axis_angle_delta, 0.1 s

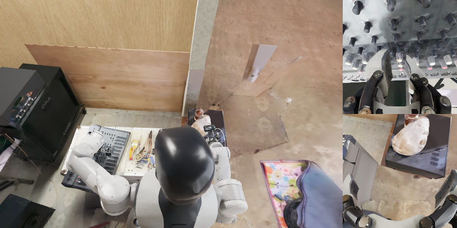R 458 -248 238, 81 10 -58, 13 -99 1, 126. L 418 555 50, 7 26 -96, -96 28 0, 19. Camera -177 42 1410, 57 -3 -82, -1 -100 3

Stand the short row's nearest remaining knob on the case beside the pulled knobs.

left rotation: 0.35 0.21 0.91 0.1; gripper: 1.6
